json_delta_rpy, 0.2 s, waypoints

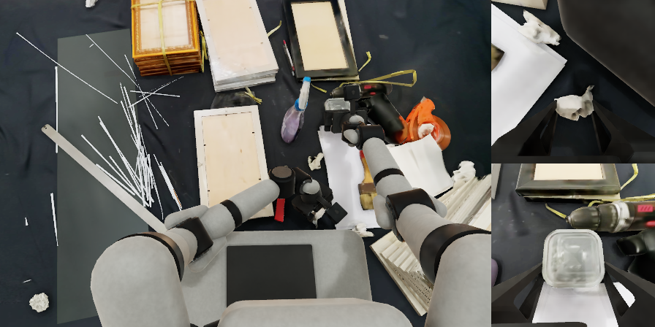R 583 -261 31, 66 5 -75, 8 -100 0, 86. L 263 -161 15, -38 -32 -87, -65 76 0, 52. Camera 91 78 942, 34 -3 -94, -2 -100 3

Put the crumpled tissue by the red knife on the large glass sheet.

{"right": {"position": {"x": 0.4, "y": -1.9, "z": 0.8}, "rotation": {"roll": -0.4, "pitch": 0.0, "yaw": -0.1}, "grip": 0.50}, "left": {"position": {"x": 0.3, "y": -1.4, "z": 2.0}, "rotation": {"roll": -0.4, "pitch": 0.3, "yaw": -0.1}, "grip": 0.52}}
